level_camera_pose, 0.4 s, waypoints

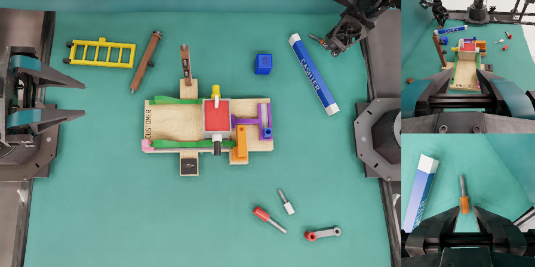R 345 651 391, -12 99 11, 68 1 73, 21. L -206 425 153, 93 35 8, 9 0 -100, 40. Camera 673, 0 98 22, 100 0 0
R586663348488599511568501573021 L449606288593535508509500400040

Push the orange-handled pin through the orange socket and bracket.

R586664346488599509568501574021
